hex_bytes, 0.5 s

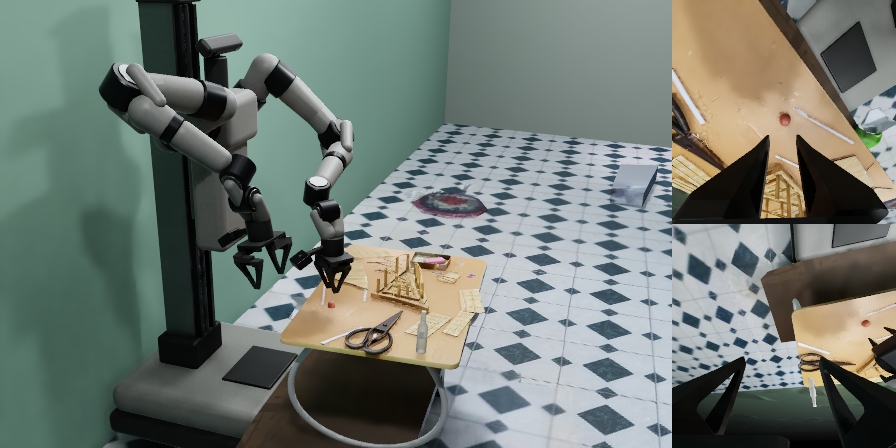R -150 665 1481, 15 99 -8, 49 -1 87, 89. L -9 770 1655, 0 100 0, -51 0 86, 32. Camera 829, 0 34 94, 100 0 0

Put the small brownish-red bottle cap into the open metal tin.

80080080080080080001D8018118CF7F57F47F2894
